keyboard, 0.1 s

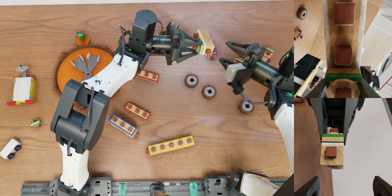R 225 625 349, -72 22 66, 11 -90 42, 55. L 150 651 382, 99 14 1, 12 -89 45, 30. Camera 887, 0 95 32, 100 0 0

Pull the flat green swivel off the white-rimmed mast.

R> f1 L> x30
